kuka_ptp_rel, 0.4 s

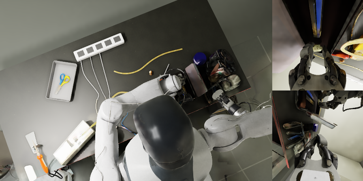R joints -55 17 -27 -119 -152 57 38, 181 -389 104, 89 28 -36, 30 22 93, 0. L joints 8 -109 18 -64 108 -48 -2, 324 -249 46, 16 -38 -91, 4 93 -38, 26. Camera 48 104 1800, 18 -7 -98, -39 -92 0

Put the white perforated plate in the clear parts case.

L: PTP_REL {A1 0.69, A2 -0.37, A3 0.83, A4 1.00, A5 0.46, A6 0.83, A7 0.38}
L: GRIP(20.7)
